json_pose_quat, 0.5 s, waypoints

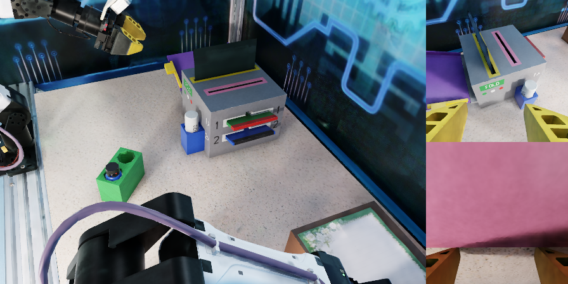R 381 -446 13, 0 -26 -97, 100 2 0, 65. L 330 264 261, 84 -34 -43, -38 -93 0, 49. Camera 160 -514 658, 32 67 -67, 91 -41 3
{"right": {"position": [0.381, -0.446, 0.013], "rotation": [0.092, 0.693, 0.709, -0.092], "gripper": 0.065}, "left": {"position": [0.330, 0.264, 0.261], "rotation": [0.104, 0.829, -0.161, 0.526], "gripper": 0.049}}

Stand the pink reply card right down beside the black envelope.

{"right": {"position": [0.379, -0.406, 0.009], "rotation": [0.075, 0.688, 0.718, -0.069]}, "left": {"rotation": [0.104, 0.829, -0.161, 0.525], "gripper": 0.050}}
